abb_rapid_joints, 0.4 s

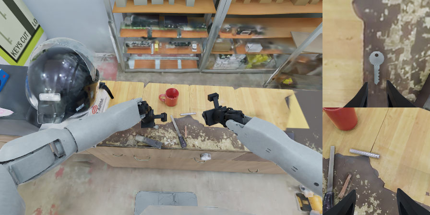R joints -16 -49 49 105 -69 -39 -31, 524 -177 175, 54 20 -82, 34 -94 0, 51. L joints 39 35 -77 -76 -2 33 48, 514 114 36, 0 -20 -98, -100 -3 1, 23. Torso joints -36. Base. Head 0 62. Camera 162 62 892, 48 0 -88, 2 -100 1
T_ROB_R: MoveAbsJ [-15.6,-48.9,49.5,105.4,-68.6,-38.5,-30.7], vmax, fine, tool0;
T_ROB_R: g_MoveTo 51.2;
T_ROB_L: MoveAbsJ [38.9,35.5,-77.1,-75.5,-1.7,32.7,47.8], vmax, fine, tool0;
T_ROB_L: g_MoveTo 23.0;
Set_torso [-36.3];
Set_base [0.0,0.0,0.0];
Set_head [0.0,61.9];

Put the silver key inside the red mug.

T_ROB_R: g_MoveTo 51.5;
T_ROB_L: MoveAbsJ [38.0,34.2,-77.1,-74.3,-1.9,31.2,45.8], vmax, fine, tool0;
T_ROB_L: g_MoveTo 24.3;
